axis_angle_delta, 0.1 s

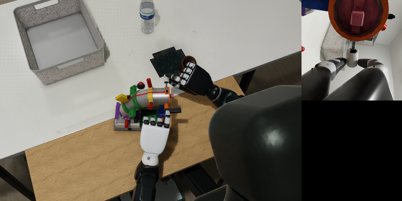R 531 -93 175, 60 80 -8, -6 14 99, 17, tips -21 56 216, -15 90 209, -21 60 145, -42 70 137, -64 81 133. L 405 -45 172, 62 -79 1, 3 3 100, 11, tips 25 102 182, 18 136 181, 26 99 132, 45 106 120, 66 117 112. Camera -4 184 1107, 44 -18 -88, -38 -93 0

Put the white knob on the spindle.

right position: -0.3 0.0 0.0; rotation: -0.11 0.31 0.95 0.4; gripper: 0.0; thumb: 0.0 0.0 0.0; index: 0.0 0.0 0.0
left rotation: -0.55 -0.06 0.83 0.1; gripper: 0.0; thumb: 0.0 0.0 0.0; index: 0.0 0.0 0.0
